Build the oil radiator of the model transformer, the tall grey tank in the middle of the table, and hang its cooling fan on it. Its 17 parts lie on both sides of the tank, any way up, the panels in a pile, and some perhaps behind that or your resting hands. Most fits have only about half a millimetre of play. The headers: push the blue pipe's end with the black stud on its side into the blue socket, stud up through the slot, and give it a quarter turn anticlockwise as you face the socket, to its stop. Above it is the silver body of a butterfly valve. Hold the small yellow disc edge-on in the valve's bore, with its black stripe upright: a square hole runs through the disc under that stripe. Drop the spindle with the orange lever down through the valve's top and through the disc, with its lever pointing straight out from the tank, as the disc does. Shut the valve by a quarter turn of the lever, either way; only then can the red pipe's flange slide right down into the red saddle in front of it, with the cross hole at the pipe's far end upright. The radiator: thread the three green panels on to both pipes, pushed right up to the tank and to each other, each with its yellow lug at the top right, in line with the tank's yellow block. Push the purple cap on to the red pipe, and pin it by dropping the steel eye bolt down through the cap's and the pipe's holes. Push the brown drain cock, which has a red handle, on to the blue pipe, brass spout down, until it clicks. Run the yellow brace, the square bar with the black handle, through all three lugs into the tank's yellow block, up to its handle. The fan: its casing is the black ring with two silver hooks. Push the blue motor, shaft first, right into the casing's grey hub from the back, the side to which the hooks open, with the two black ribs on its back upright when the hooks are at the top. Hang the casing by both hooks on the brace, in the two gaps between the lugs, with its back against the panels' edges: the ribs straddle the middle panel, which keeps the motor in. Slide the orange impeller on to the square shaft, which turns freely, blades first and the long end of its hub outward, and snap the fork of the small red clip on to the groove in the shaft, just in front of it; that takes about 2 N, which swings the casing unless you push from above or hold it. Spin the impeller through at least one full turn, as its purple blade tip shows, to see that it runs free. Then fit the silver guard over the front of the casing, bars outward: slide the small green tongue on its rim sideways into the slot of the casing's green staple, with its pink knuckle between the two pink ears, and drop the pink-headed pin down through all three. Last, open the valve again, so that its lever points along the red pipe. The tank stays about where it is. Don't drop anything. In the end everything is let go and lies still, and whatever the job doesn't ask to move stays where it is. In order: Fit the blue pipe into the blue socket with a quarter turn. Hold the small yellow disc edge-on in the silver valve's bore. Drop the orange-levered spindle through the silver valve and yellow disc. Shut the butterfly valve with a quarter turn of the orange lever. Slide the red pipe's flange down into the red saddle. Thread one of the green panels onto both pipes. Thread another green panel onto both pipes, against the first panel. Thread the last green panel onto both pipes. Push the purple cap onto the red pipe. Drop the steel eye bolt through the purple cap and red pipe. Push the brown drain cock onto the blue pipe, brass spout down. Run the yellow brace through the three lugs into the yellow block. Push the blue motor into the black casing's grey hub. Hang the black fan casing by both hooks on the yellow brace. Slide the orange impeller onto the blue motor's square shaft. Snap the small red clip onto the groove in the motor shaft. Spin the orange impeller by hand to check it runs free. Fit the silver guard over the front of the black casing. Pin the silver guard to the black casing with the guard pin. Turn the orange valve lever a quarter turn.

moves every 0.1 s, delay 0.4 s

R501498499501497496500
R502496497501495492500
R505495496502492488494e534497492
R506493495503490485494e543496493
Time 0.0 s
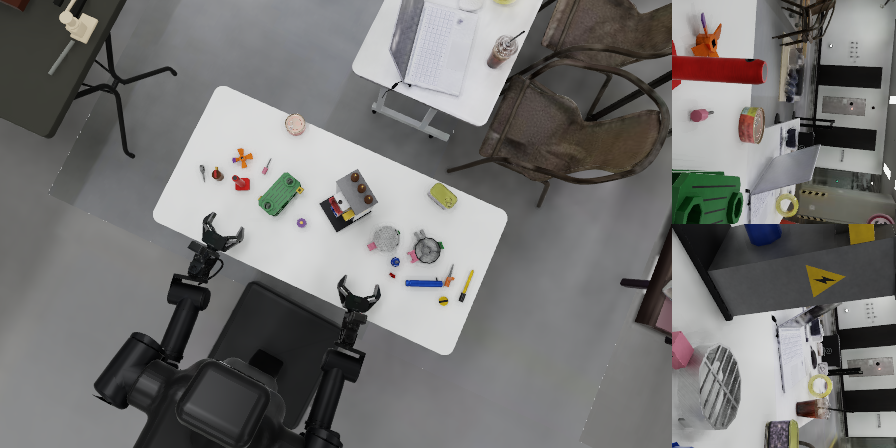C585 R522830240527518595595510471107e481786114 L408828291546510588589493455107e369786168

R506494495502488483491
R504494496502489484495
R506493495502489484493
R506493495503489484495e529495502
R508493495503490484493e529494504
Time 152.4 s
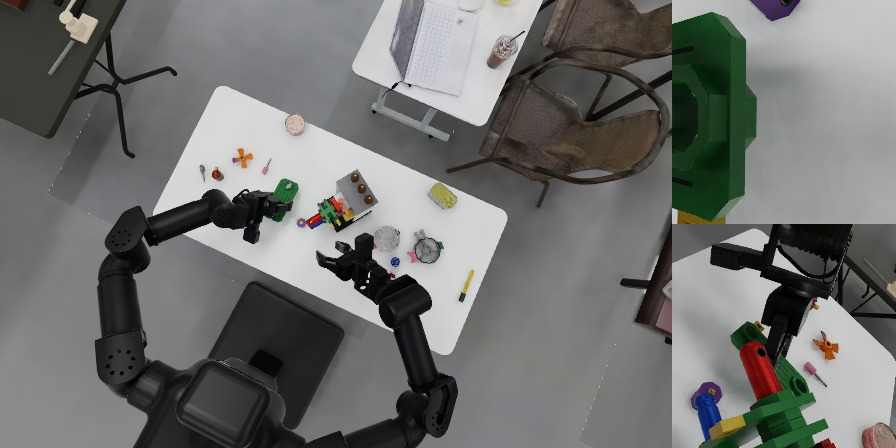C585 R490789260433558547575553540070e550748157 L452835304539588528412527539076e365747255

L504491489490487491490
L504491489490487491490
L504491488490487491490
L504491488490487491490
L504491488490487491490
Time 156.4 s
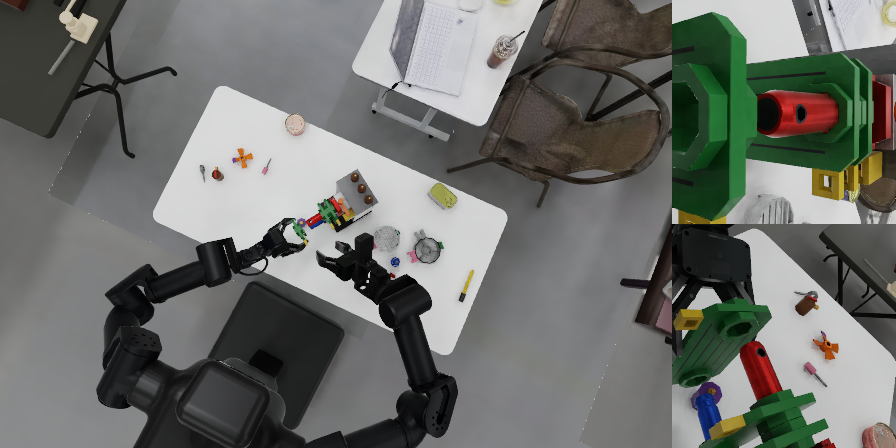C585 R490789260433558547575553540070e550748157 L471816276574551545552500414076e353778218

L502497501
L502497501
L502496501
L501497501
L501498501
L501498501
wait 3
L502499502
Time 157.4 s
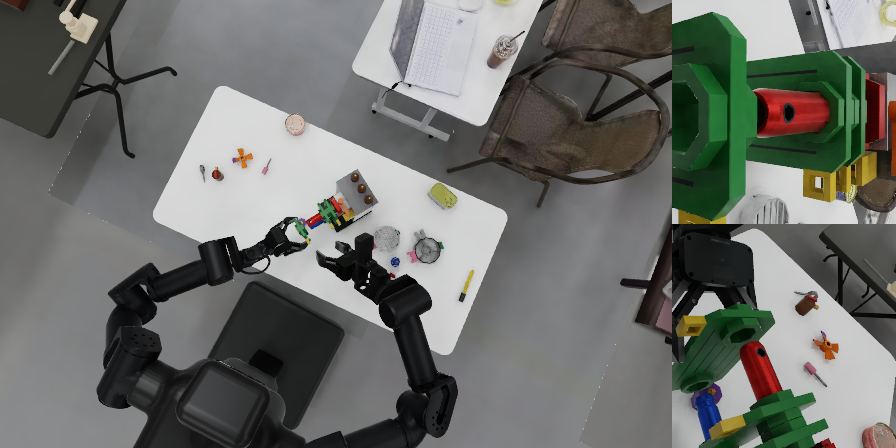C585 R490789260433558547575553540070e550748157 L473816277574551545552500414076e355778219

L505498503
L505499504
L504501503
L504502502
L504502501
L504502502
L504502502
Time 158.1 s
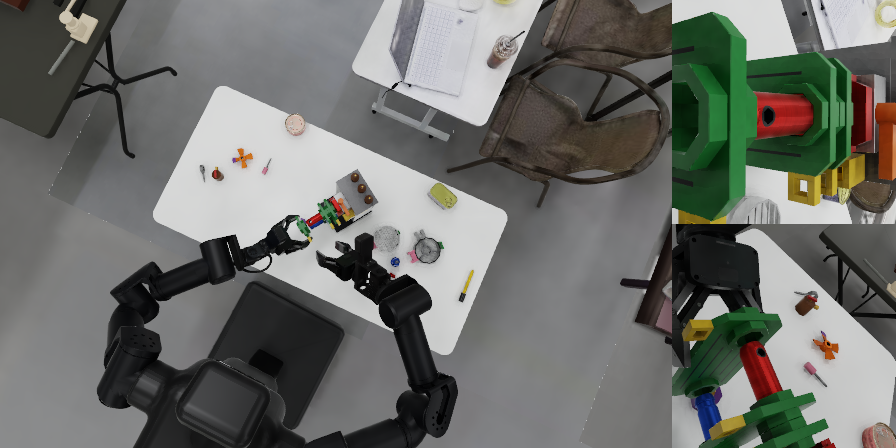C585 R490789260433558547575553540070e550748157 L474815279574550545552500414076e356779220

L504501502
L504501502
L504501503
L505500503
L506500503
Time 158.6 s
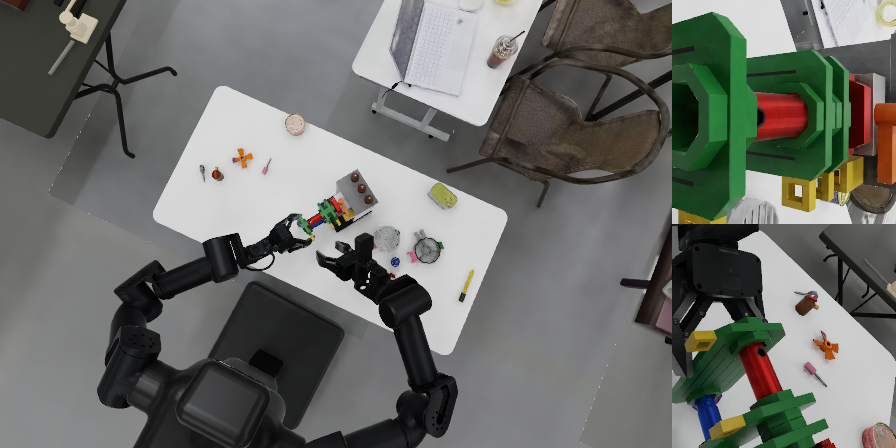C585 R490789260433558547575553540070e550748157 L476815280574550545552500414076e358779221

L506500503
L505501503
L506501503
L507501504
L506501503
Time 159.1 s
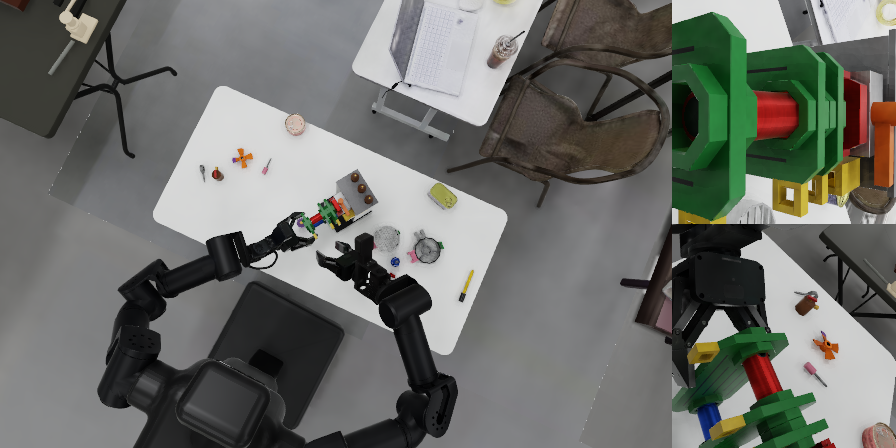C585 R490789260433558547575553540070e550748157 L479815281574550545552500414076e361780222

L505501503
L506501503
L505501503
L505501503
L506501503
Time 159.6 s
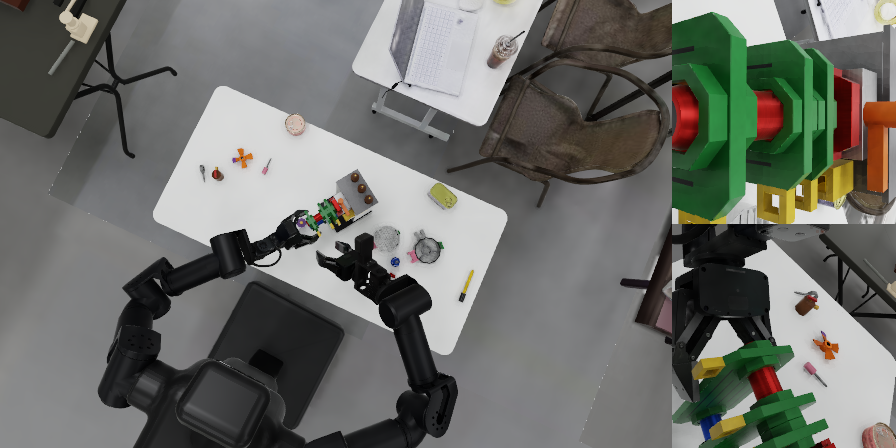C585 R490789260433558547575553540070e550748157 L482815283574550545552500414076e364780223

L506502503
L505502502
L504501502
L504501502
L504502502
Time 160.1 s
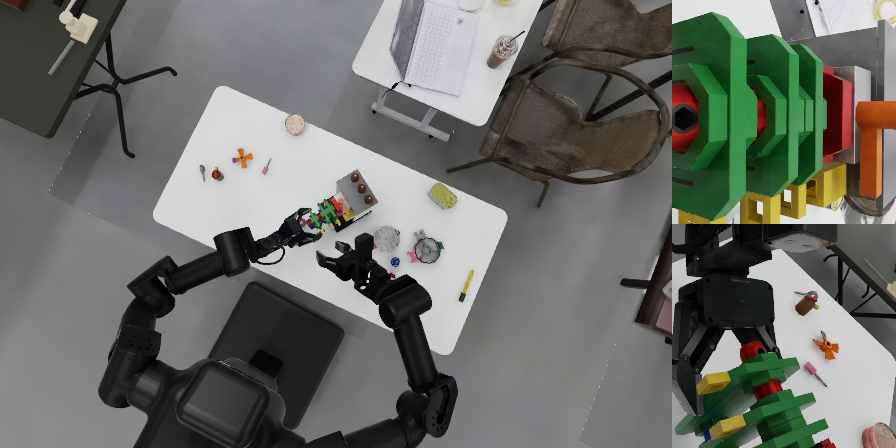C585 R490789260433558547575553540070e550748157 L484815285574550545552500414076e367780224

L503502501
L500500500
L500500500
hold
hold
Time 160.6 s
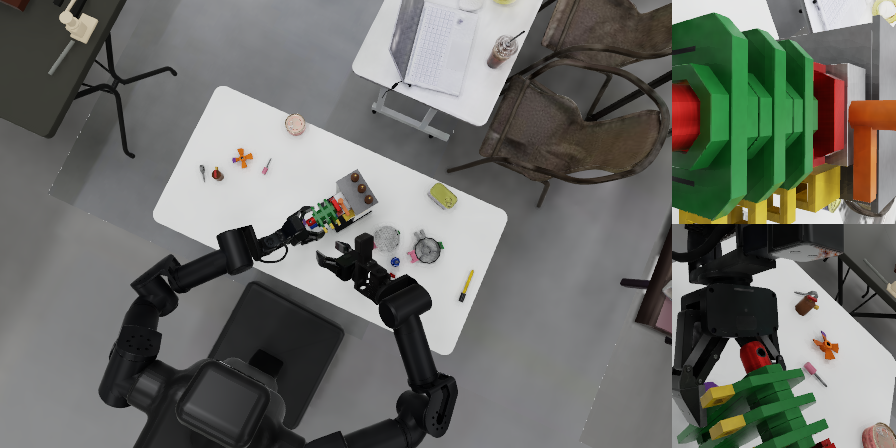C585 R490789260433558547575553540070e550748157 L486815286574550545552500414076e369780225

hold
L500501500500500500526
L500500500500500500526
L500501499500500500520
L500501499500500500505
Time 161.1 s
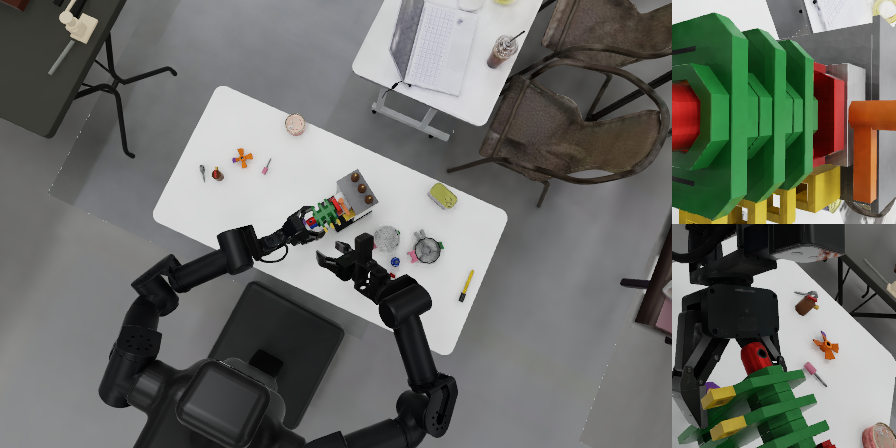C585 R490789260433558547575553540070e550748157 L486815286574550545552500414076e369780225

L500501499
L500501499
hold
L493497496
L487492492
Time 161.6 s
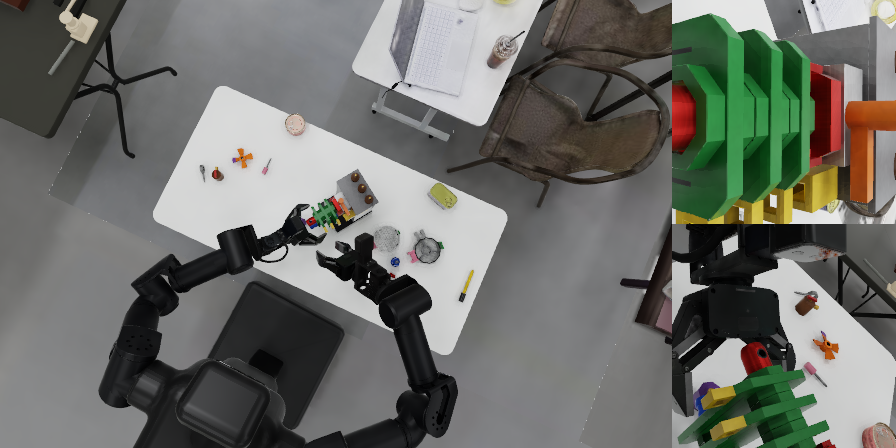C585 R490789260433558547575553540070e550748157 L487815286574550545552500414102e369780225

L478487490
L474484487
L468497491498501505463
L465511495495502509463
L470512500496502508471
L477517501497502507481
L479526501497502507489
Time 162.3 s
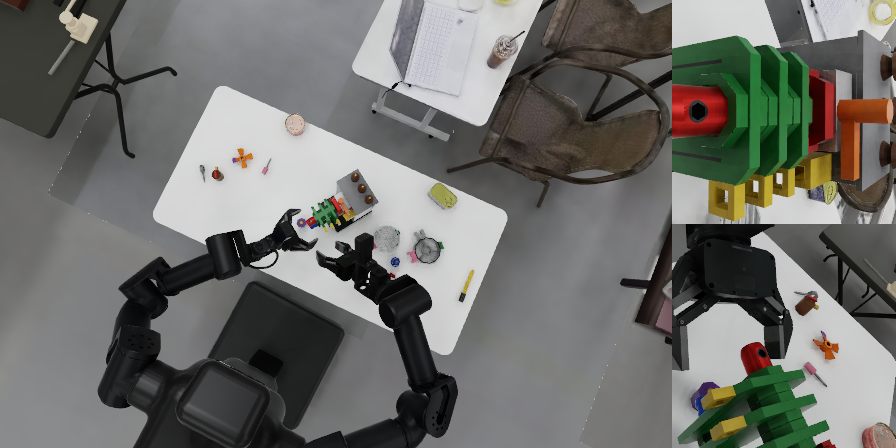C585 R490789260433558547575553540070e550748157 L478810281574551544551499414097e361779223

L480528501496501507494
L485522501497501506500
L490517501498501504500
L492515502499500503500
L492514501499500503500
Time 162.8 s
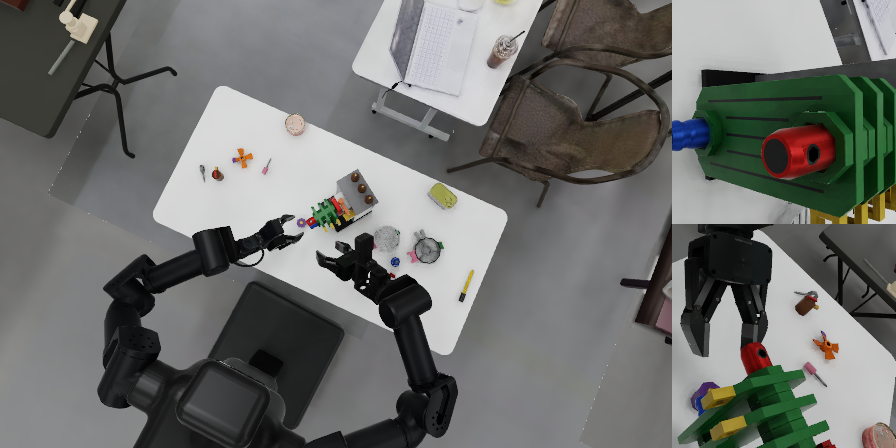C585 R490789260433558547575553540070e550748157 L466819280568563537548500412056e354775225

L493512500
L494510501499501502500
L496507501
L496506502
L496506502500500502500
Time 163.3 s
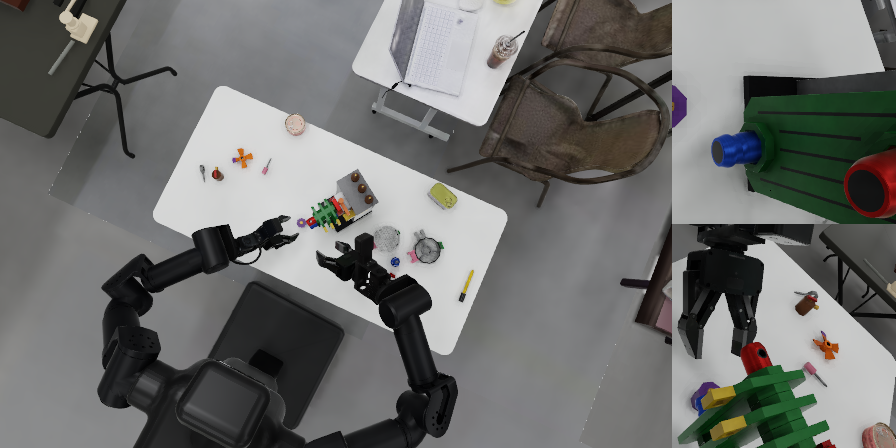C585 R490789260433558547575553540070e550748157 L462827280565568534547500412056e353774225

L495508501
L496507501
L498504501
L498503500
L498501500
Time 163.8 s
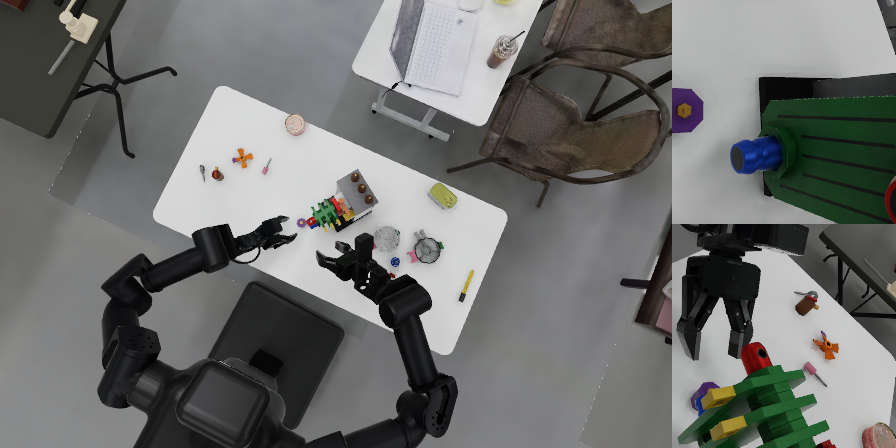C585 R490789260433558547575553540070e550748157 L460831280563570533546500411056e352774225

hold
hold
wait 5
R493510499503500498495 L498487501497503499500
R486521498506500495495 L496474502494507498500
R480530495506500494488 L494463510494508497509
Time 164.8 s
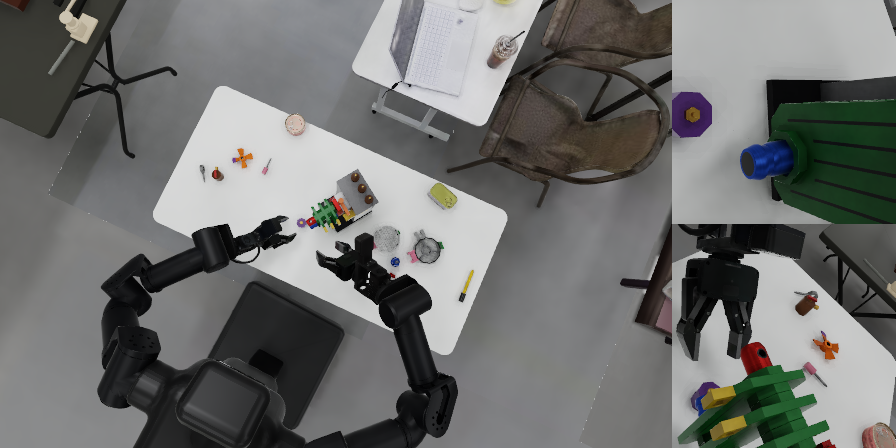C585 R490789260433558547575553540070e550748157 L459832280563570533546500411056e352773226

R479532496507501494491 L494461511494508496509
R479531496507501495494 L494463510495508497506
R480532499507500495491 L494465509495508497506
R481533503507501494492 L494466509494508496505
R482531503506501494494 L493469510494507497500
R484531505506501494500 L493472510494508497500
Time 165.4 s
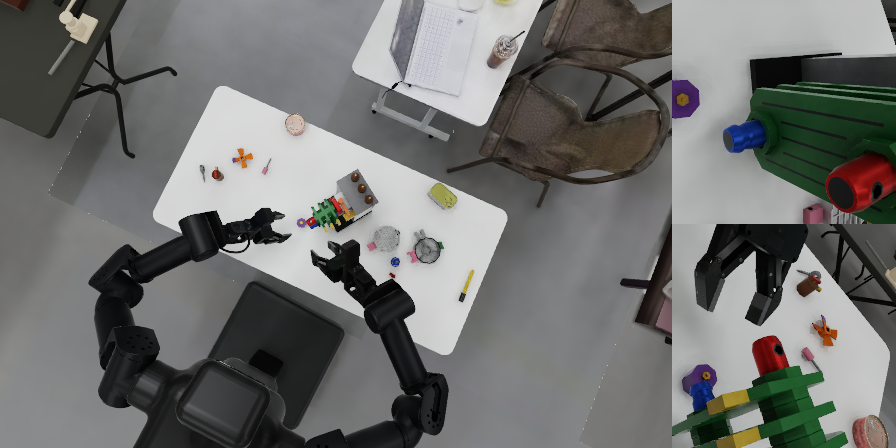C585 R484800261441558556580540544058e547754154 L457819280570570515534486407063e348767232

R486532510508501494500 L494472509494508496500
R486532509507501495500e480521503 L493475509494507497500
R488532511506501495500e478521505 L494477507494508497500
R490530514506501495500 L494480507494508497500
R491526513505501496500 L495483507495507498500
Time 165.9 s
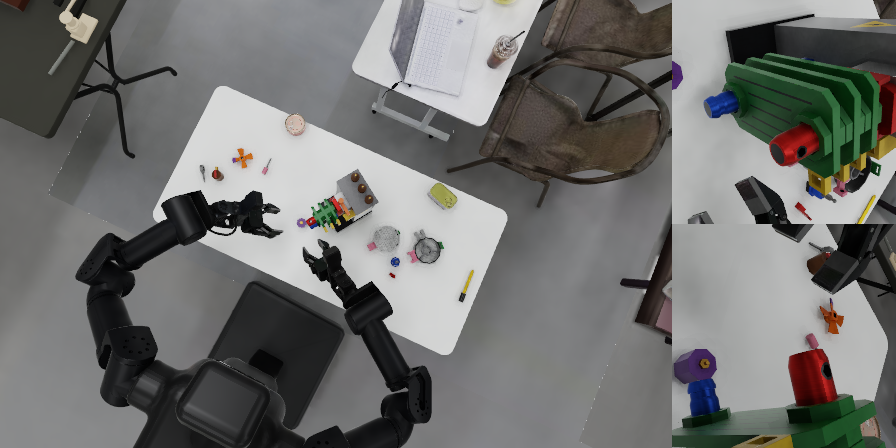C585 R477816264449556565585523547049e541763153 L454804282575566494516472405068e346758239

R493518508503501497500 L496488506497504499500
R495514507503501497500 L497490505497503498500
R497512509503500497500 L497492504497503498500
R496512507502500498500 L498494504498503499500
R497509506502500499500 L499495503498503499500
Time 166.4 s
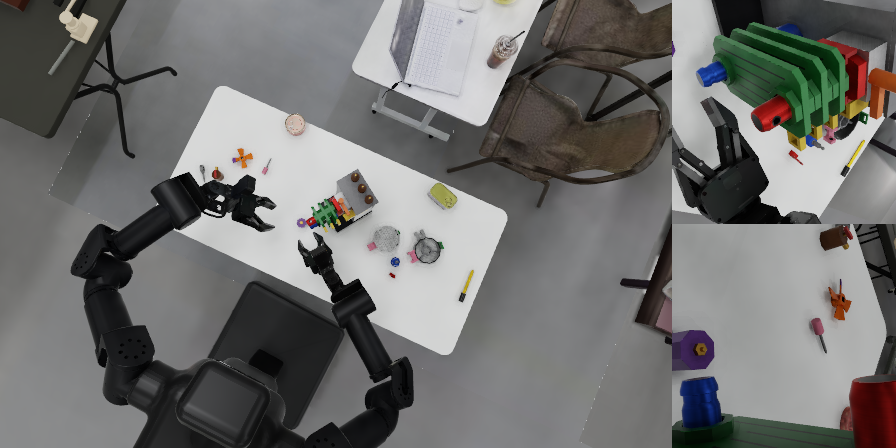C585 R473829271456553573588509547049e532771156 L451794283576560476501461408068e347752245

R498507505502500499500 L499495503
R498506503 L500497502499501500500
R497505503501500499500
R497505504
R498506504501500499500
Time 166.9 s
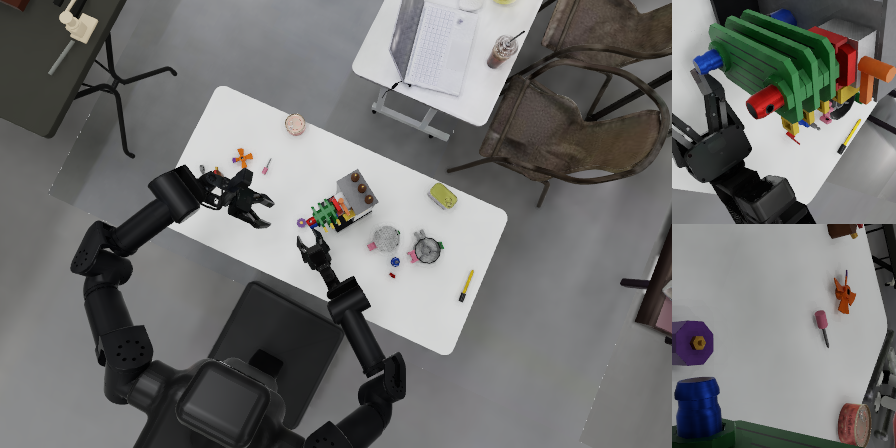C585 R472835275458551575588503547049e527773159 L450791284576557468495456410068e349750247

R498505503
R498503501
hold
hold
hold
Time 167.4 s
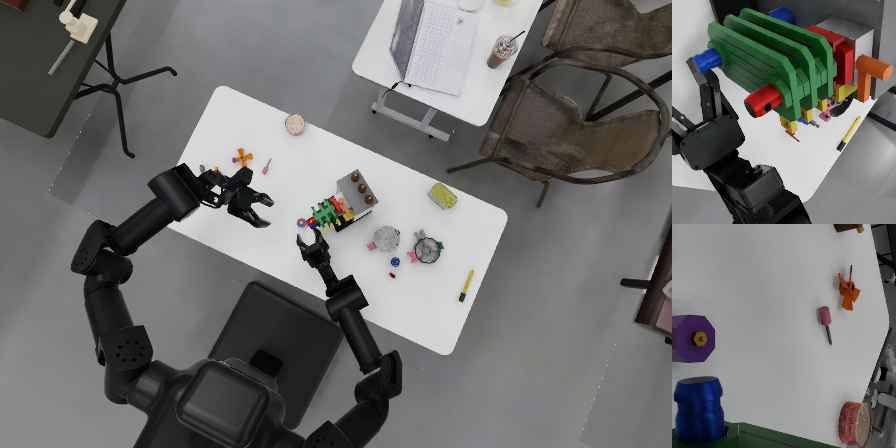C585 R471837276460550577589500546049e525774161 L450790285576556467494456411068e349750247

R497502504501500500506
R495505508500500500506
R494507511499500500505
R495506512
R497504509
R497504507
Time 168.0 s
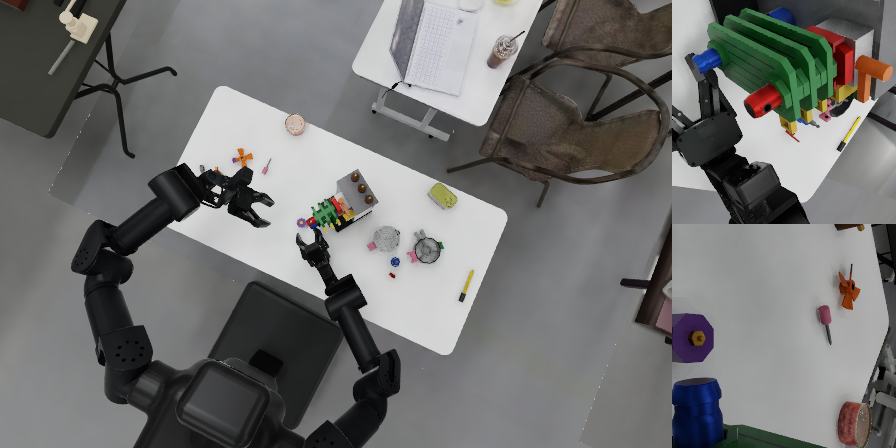C585 R471838277460550577589500546050e524775162 L450790285576556467494456411068e349750247

R497503507
R496502507
R497502506
R498503506
R498503506
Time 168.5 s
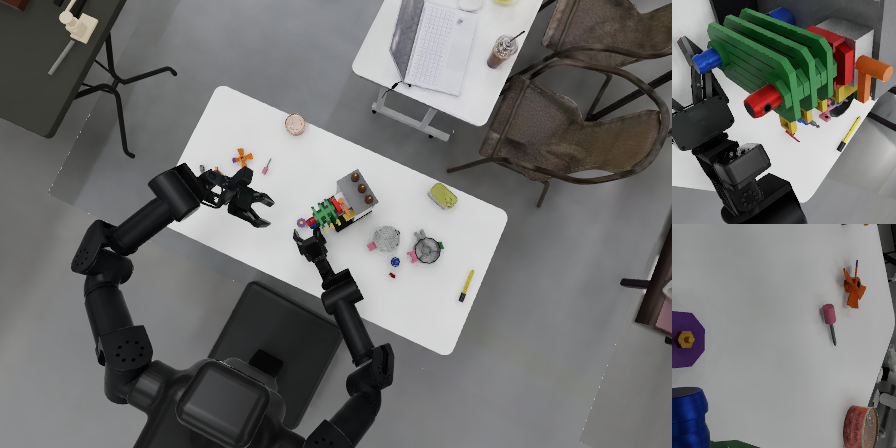C585 R468842282460550576589501546055e519776166 L450790285576556467494456411068e349750247

R498502506
R499500503500500500467
R500499502500500500467
R500499501500500500477
R500499501500500500490
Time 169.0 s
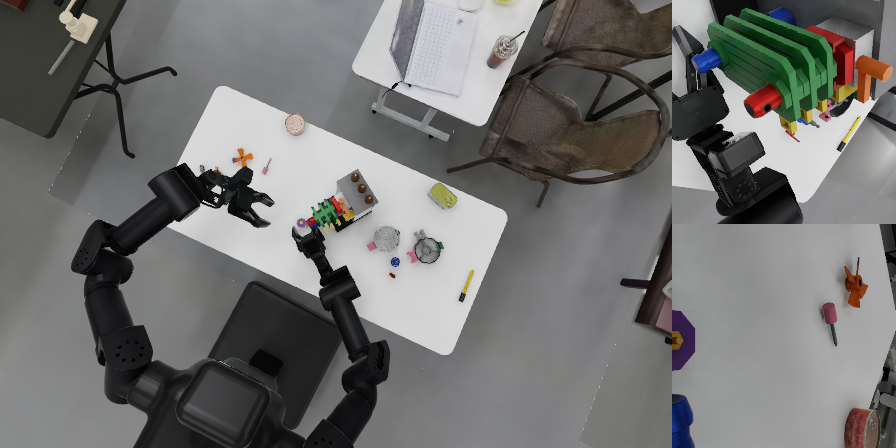C585 R467843284460550576589501546055e516776169 L450790285576556467494456411068e349750247

R500499501500500500490
R500499501500500500490
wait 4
R500491500
R500483500
R501473500505498496490
R501469498508496492490
R500473497511493490490
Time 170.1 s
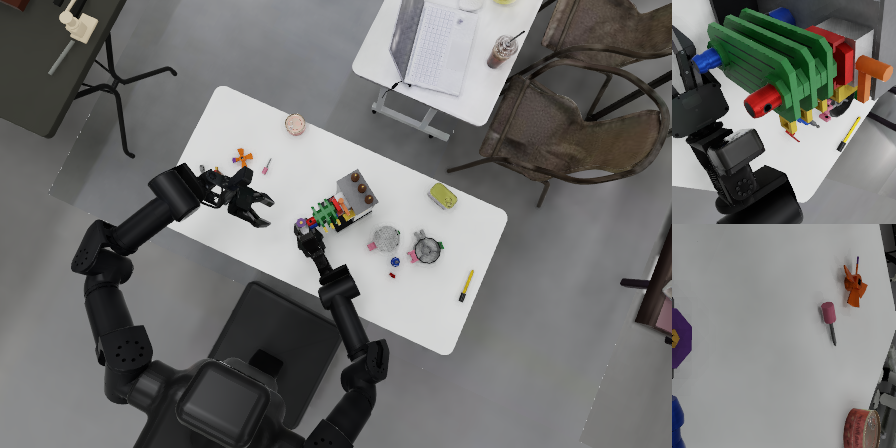C585 R467843285460551576589501546033e515776170 L450790285576556467494456411068e349750247

R498473501514492489490
R500484497512493487490
R500487495511493487490
R499485495511492488490
R499486495512492488490
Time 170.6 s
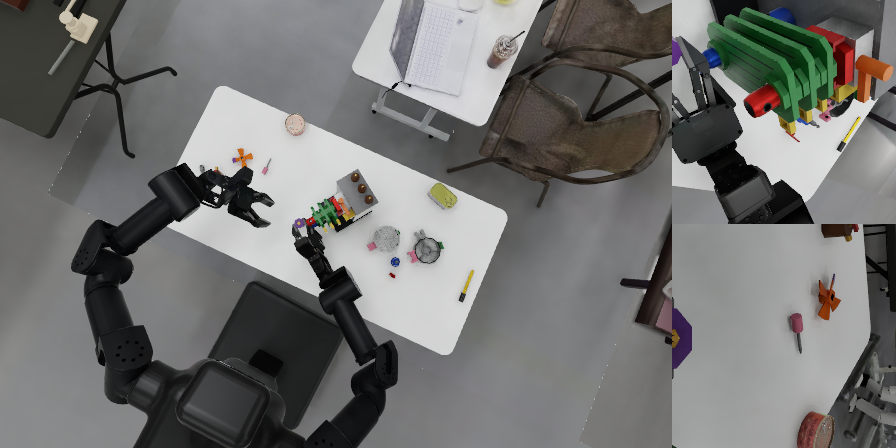C585 R466831284460546579584485552033e523773167 L450790285576556467494456411068e349750247

R500486495512492487490
R500486494511493487490
R500485495512494487490
R499486495512494487490
R499486495511494487490
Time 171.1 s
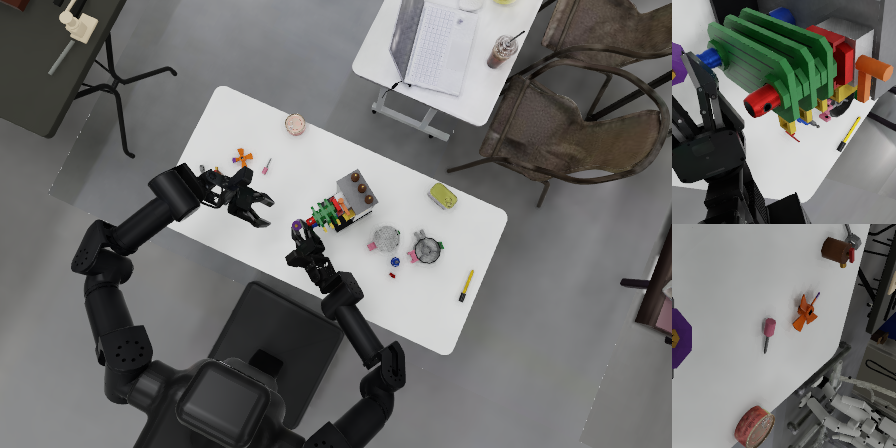C585 R466824282458539582569455556033e528770166 L450790285576556467494456411068e349750247

R500485495511496486490
R500485495511498485490e506497495
R498485494511498486490e504498494
R498485494511501487490
R499487494511503486490
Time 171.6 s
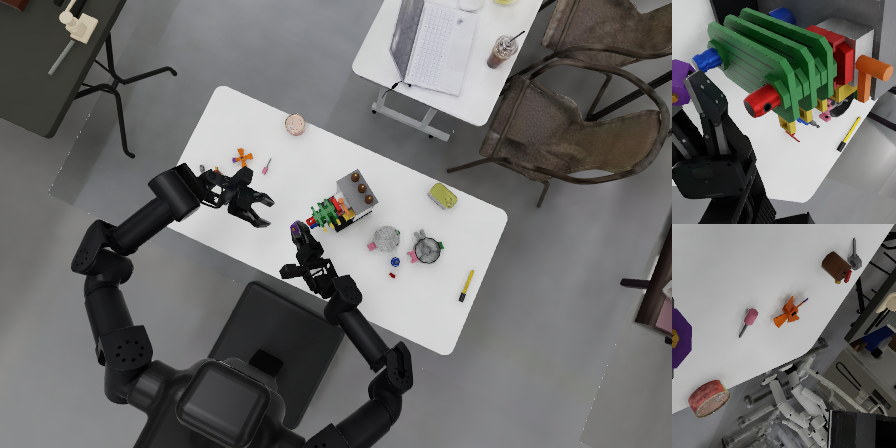C585 R465816279458531585549429550033e533766165 L450790285576556467494456411068e349750247

R497486494511504487490
R498487494510506487490
R497488494510508488490
R495489494511508489490
R495491494510509490490
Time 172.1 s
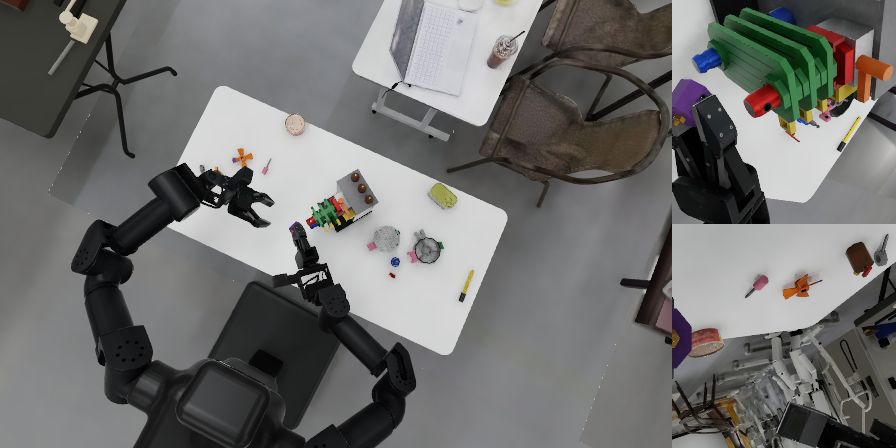C585 R466808277467523592527409532033e535765164 L450790285576557467494456411068e349750247

R496491494510510490490
R497491495510509491490
R500493497509509491490
R504497500505506494490
R503501501
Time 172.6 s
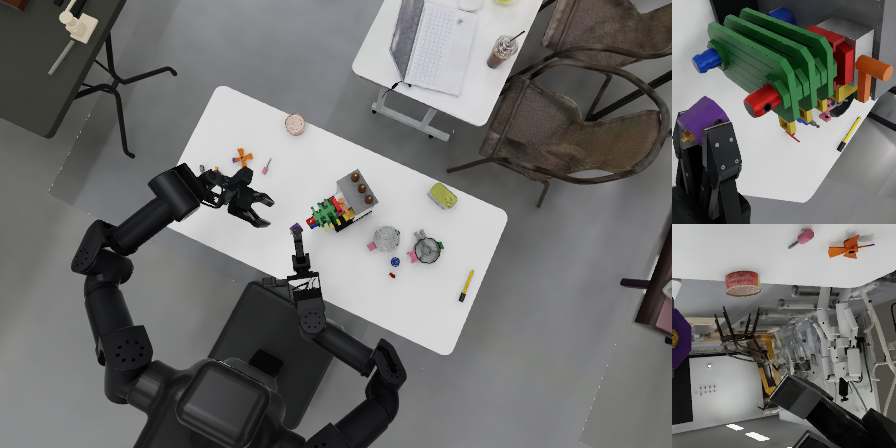C585 R466802276487509599509401510033e530769165 L450790285576557467494456411068e349750247

R507501503
R508500504
R507498504
R504499502
R502499501
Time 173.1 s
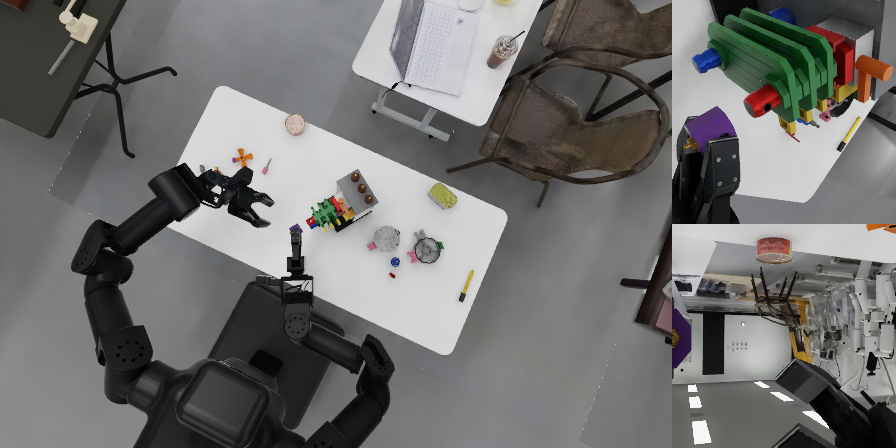C585 R467799275498500600499400500033e524772168 L450790285576557467494456411068e349750247

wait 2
R502500501501502500490
R502500503501503500490
R501501502
R502500502
R504500502
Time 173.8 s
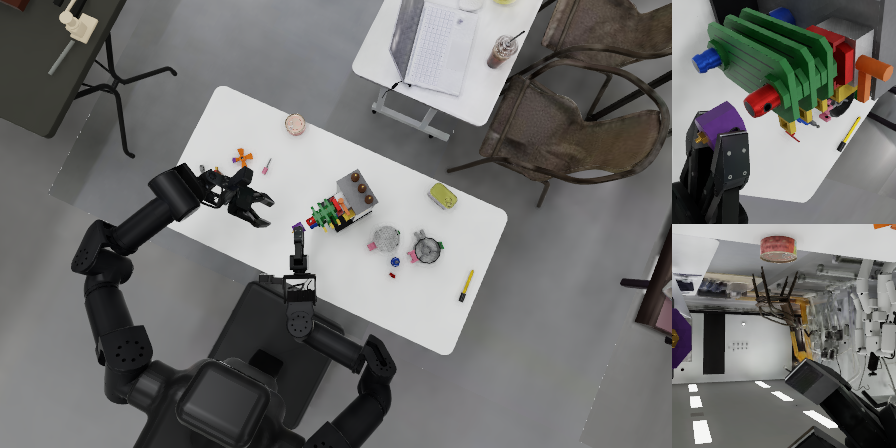C585 R469799277499500600499400500033e525772168 L450790285576557467494456411068e349750247

R505500502
R506500503
R506499503
R505499503
R504499502
